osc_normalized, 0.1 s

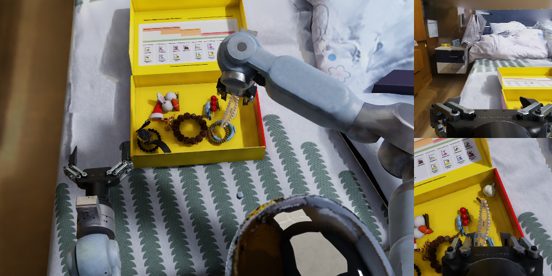R 615 -139 120, 24 -7 -97, -48 -88 -5, 43. L 545 205 179, 96 -14 -24, -15 -99 -1, 103. Camera -41 104 1223, 46 -12 -88, -25 -97 0

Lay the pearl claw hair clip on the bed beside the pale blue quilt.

[0.020, 0.012, -0.014, 0.010, 0.040, -0.021, 0.18, 0.000, 0.000, 0.000, 0.000, 0.000, 0.000, -1.00]
